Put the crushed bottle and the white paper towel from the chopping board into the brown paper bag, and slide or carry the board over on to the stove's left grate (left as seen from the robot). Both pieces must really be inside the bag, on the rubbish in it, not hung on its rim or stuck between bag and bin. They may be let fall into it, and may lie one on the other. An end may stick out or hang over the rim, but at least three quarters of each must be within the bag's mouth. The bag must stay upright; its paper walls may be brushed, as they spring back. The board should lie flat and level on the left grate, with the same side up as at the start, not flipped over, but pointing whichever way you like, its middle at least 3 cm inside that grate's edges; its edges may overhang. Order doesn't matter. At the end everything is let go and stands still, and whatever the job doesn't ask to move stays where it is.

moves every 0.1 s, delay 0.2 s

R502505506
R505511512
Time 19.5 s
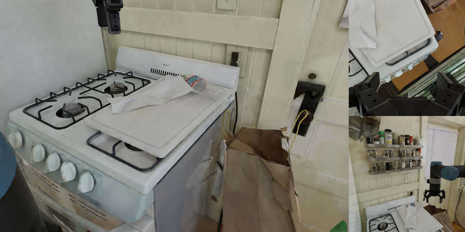C531 R467523373498600498545499411085

R510524525500500500492
R513533534500501500492
R516543544500501500486
R517546547501501500493
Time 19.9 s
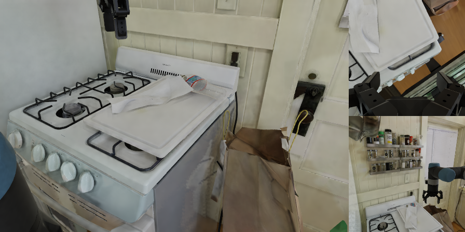C531 R470530381499600498545499411077

R517549549501501500487
R517549549500501500493
R516551547500501500487
R516552545500501500493
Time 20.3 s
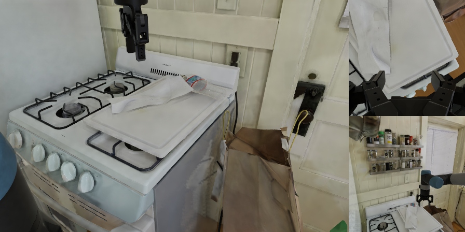C531 R477546399500600500544500410063

R513552537500501500494
R511551531
R507539520
R505528513
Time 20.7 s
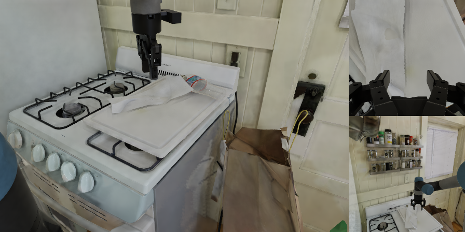C531 R482565413500600500543500410056

R501513505
R500507501
R499502499
R499501499
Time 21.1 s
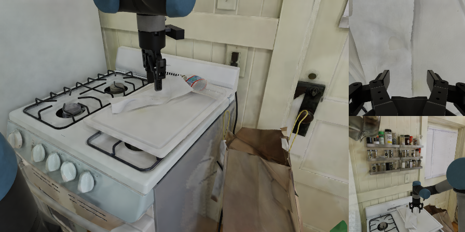C531 R484571417500600500543500410056

R499501499
R499502499
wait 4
R498510501
R498521503
R498529503
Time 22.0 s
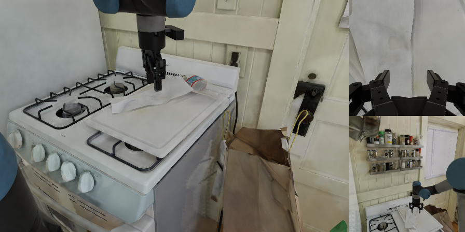C531 R483572417500600500543500410056

R499530502
R499525500
R499520500
R500510500
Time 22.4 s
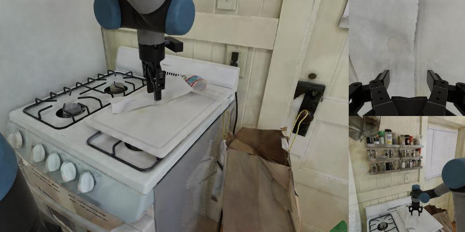C531 R483583418500600500543500410056

R500504500
hold
hold
hold
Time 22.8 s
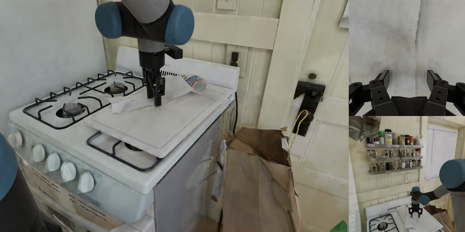C531 R483585418500600500543500410056

hold
R500500500500500500460
R500500500500500500460
R500500500500500500460
R500501499500500500462
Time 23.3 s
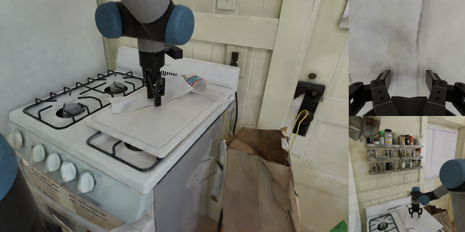C531 R483585418500600500543500410038

R500501499500500500478
R500500500500500500488
R500498498500500500491
R500500500500500500491
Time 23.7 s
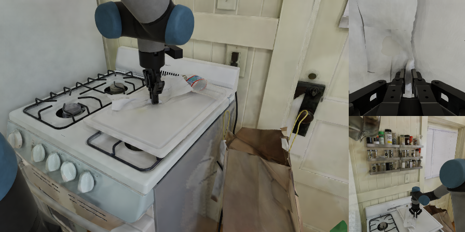C531 R483584417500600500543500410009

R500498499500500500491
hold
hold
hold
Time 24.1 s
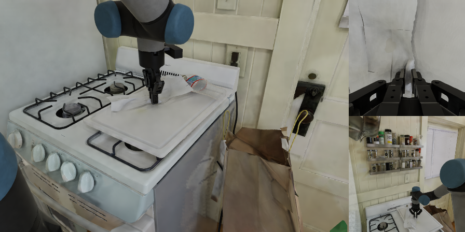C531 R483585417500600500543500410009

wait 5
R501491501
R501482501
R501463501
R501450500
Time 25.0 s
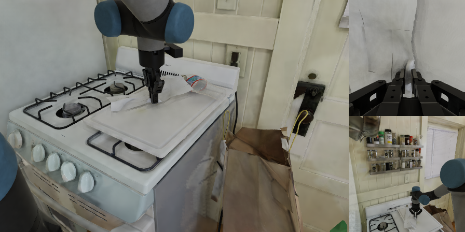C531 R483582417500600500543500410009

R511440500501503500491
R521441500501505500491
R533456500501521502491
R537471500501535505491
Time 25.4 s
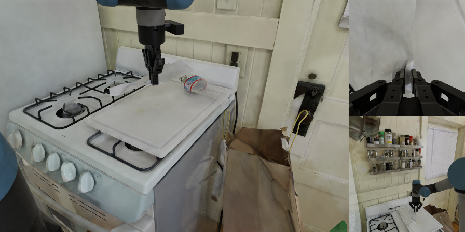C531 R486563417499600500540500408009

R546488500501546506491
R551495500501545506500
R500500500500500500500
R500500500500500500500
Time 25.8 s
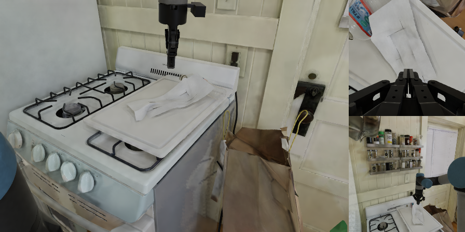C531 R502555417494600503493502400001

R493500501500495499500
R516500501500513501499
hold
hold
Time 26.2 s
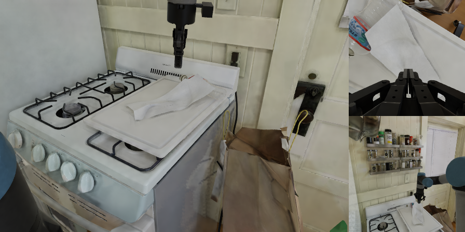C531 R502555417495600503492502400001

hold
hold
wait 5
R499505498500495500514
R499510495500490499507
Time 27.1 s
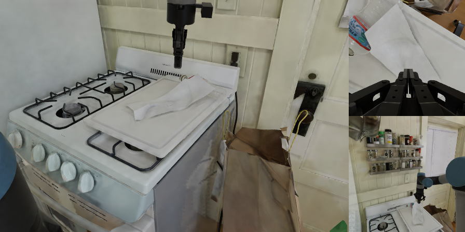C531 R502555417494600503492502400001

R497522490500479498526
R496530486499473497515
R494535483499468497538
R495534483499468497524
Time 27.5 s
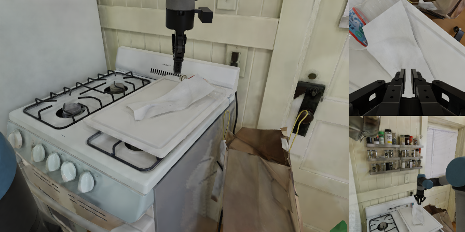C531 R501561414496600502514502401024

R496527486500475498527
R497519490499483498514
R499509494500493499508
R499504497499497500500
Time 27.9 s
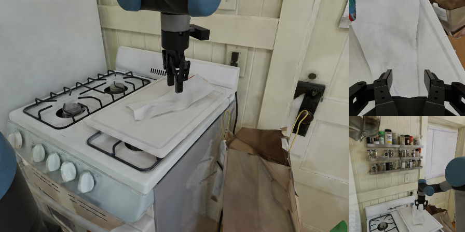C531 R499571410499600501545501411056

R500501498
hold
hold
hold
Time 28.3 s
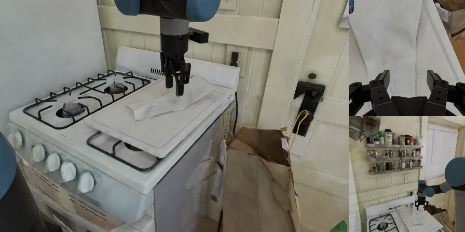C531 R499572409499600500548500412056

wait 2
R500510500
R500520500
R500529500
R500529500
R500525500
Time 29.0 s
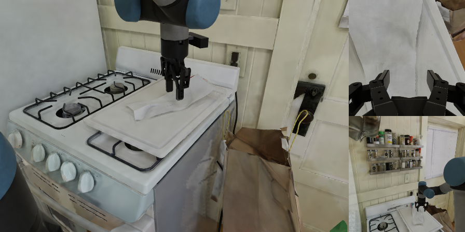C531 R499578409499600500548500412056

R500520500
R500511500
R499506500
R499501500
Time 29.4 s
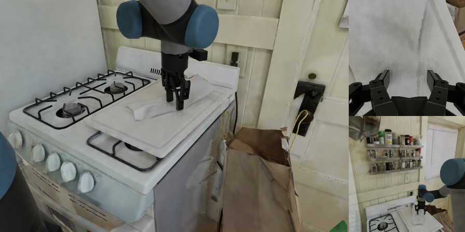C531 R499585409499600500548500412056

hold
hold
hold
R500501500500500500460
R500501500500500500460
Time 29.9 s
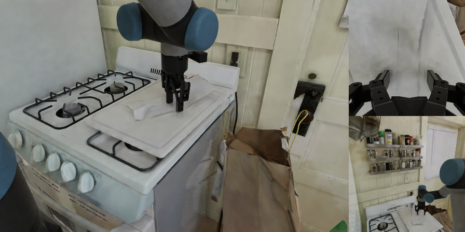C531 R499585409499600500548500412056

R500501500500500500460
R500501499500500500462
R499501499500500500476
R499501499500500500488
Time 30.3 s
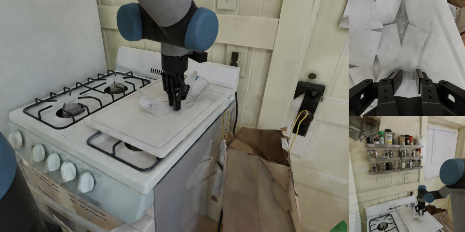C531 R499585409499600500548500412012

R499499499500500500491
R499499499500500500491
R500499499500500500491
hold
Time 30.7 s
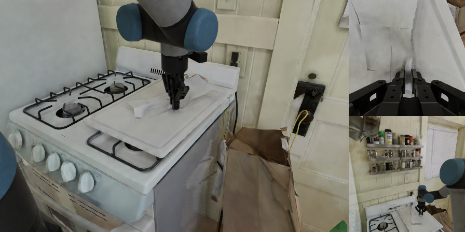C531 R499585409500600500548500412009

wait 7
R500490500
R500481500
R500463501
R501453501
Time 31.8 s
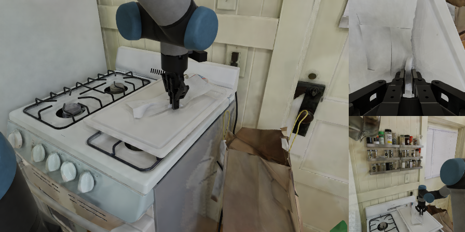C531 R499582408499600500548500412009

R505444502
R509445502
R518456504500511501491
R523468504501523503491
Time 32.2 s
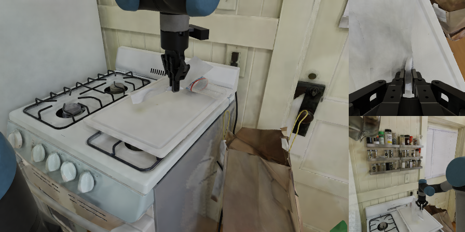C531 R501563409499600500547500411009

R530482505501536504491
R532488505501540505491
R537496506500542505491
R540499507500542506491
